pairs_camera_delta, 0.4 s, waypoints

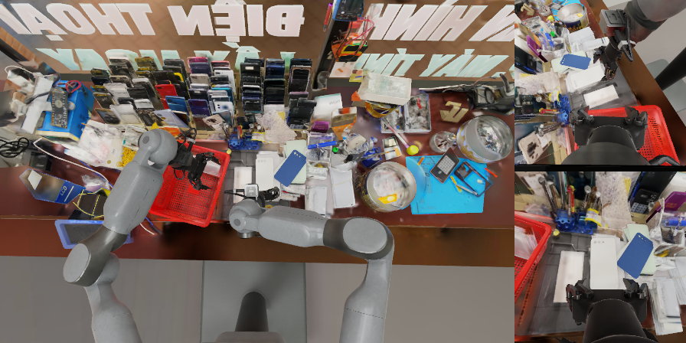R 28 64 1206, 19 -23 96, 98 -4 -20, 89. L -150 17 1098, 46 30 84, -35 93 -14, 89. Camera 1275, 0 -20 -98

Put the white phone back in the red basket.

R: position x=+1 y=+3 z=+11 rotation rx=-0.2 ry=-0.1 rz=-0.1 | L: position x=+0 y=+0 z=+0
